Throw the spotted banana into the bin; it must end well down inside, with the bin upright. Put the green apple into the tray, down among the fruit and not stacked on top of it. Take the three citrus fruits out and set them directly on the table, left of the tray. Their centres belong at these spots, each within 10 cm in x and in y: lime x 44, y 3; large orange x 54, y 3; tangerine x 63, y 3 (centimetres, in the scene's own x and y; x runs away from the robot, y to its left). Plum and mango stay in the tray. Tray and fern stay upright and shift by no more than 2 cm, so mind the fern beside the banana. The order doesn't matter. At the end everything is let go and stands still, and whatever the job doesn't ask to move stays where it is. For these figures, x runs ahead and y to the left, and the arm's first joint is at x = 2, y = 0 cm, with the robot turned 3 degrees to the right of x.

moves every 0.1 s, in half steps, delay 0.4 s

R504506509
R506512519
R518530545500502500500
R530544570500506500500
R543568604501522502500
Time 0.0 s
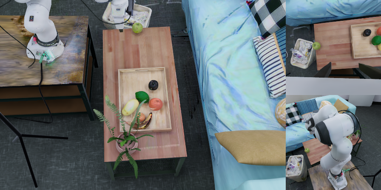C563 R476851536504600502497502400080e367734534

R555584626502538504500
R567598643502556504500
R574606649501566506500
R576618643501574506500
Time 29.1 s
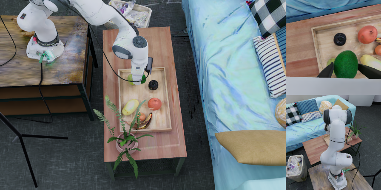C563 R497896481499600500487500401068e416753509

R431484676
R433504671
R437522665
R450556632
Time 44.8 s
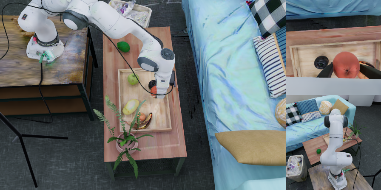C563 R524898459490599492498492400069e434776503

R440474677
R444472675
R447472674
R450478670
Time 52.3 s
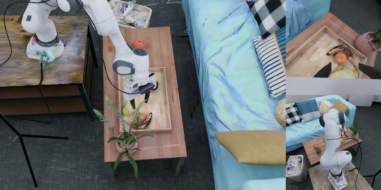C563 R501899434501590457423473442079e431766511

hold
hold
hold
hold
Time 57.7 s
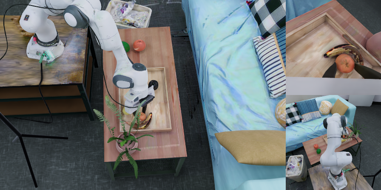C563 R501918426502592460431473433051e436780503

R474386670501502506490
R473418692502502505490
R472444699502502505490
R473466697502502505490
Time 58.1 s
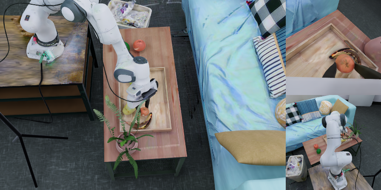C563 R507904434506591459432474431051e433771509

R475478687501502506490
R479482681500500504490
R481482676
R484482672500500504490
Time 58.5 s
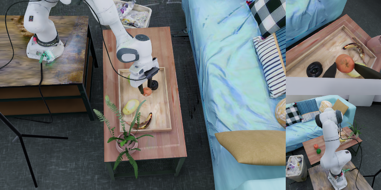C563 R509896459507591460435474429051e428761521

R486480671500500504490
R488480672499500503490
R489480674499500503490
R493480672497500503490
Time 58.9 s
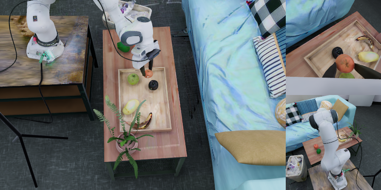C563 R512896487508592461438474426051e426757532

R498480670497500503490
R504488668
R509500665496502502490
R511530644
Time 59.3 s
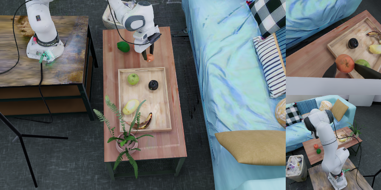C563 R514896515509592462441474423051e424756542

R516560627497504503490
R515592577497506503490
R518612534495508504490
R513604499497508503490
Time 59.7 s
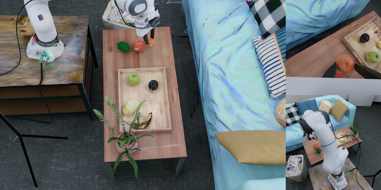C563 R516894542511592462444475421051e423758550

R513588485498508501490
R512564483500508500490
R510544484500508500490
R508526490502508499490
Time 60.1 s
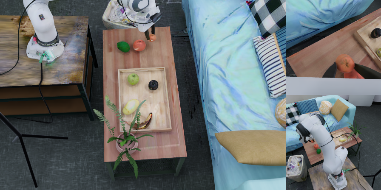C563 R518906554511592462446473420051e428766556

R504516494501508497490
R501508497502506499490
R498504501502506499490
R498502501502506499490
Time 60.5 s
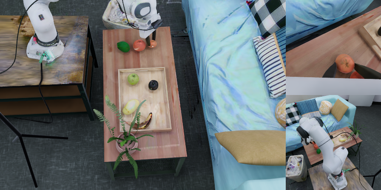C563 R519917552509591461446472421051e433773558

R496500502502506499490
R496500502502506499490
R496500502502506499490
R496500500500506500490
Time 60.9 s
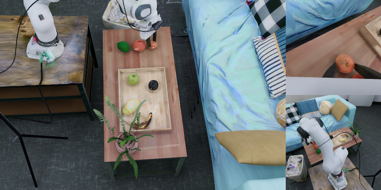C563 R520918551510591461446472421051e434775558

R496500500500506500490
R496500500
R496500500
R496500500
R496500500
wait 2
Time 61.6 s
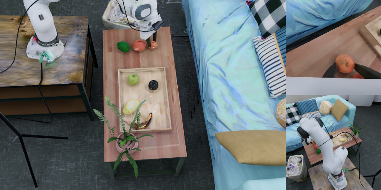C563 R520918551510592461445472421051e434775558

hold
hold
hold
hold
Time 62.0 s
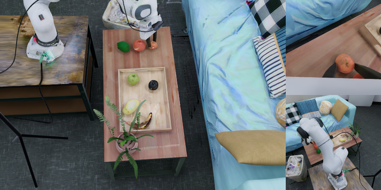C563 R520918551509592461444473422051e434775558

hold
hold
hold
hold
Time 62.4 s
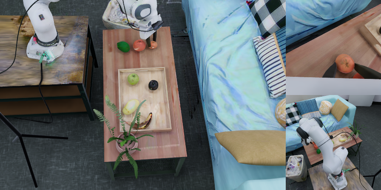C563 R520918551509592461444472422051e434775559

R498500501500500500530
R498500501500500500530
R498500501500500500523
R498500501500500500505
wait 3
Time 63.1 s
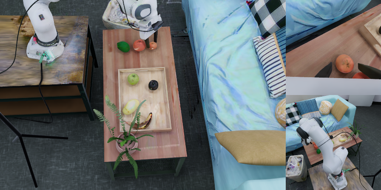C563 R520918551509591461444472422077e434775559

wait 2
R498490505
R497480508
R494450520
R492420530
R489394518501498502500
R483380501
R476392447502486510500
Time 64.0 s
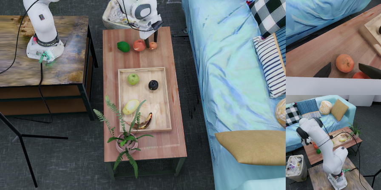C563 R520918552509591461444472422079e434774559

R471410399502474519500
R472440352502460528500
R477464324502452532500
R481480313501442537500
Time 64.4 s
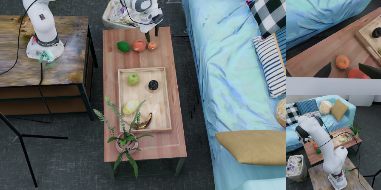C563 R521906554510591459444471423079e430768558

R485488318504434538500
R491492326506428541500
R495492331507422541500
R501492333510420542500
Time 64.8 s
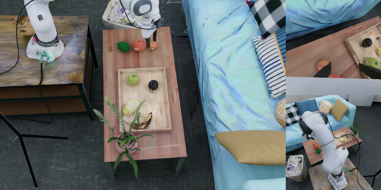C563 R518897529503591459464463414079e427761547

R509490331510418542500
R512492328510418542500
R514496324508420542500
R516502323510422542500
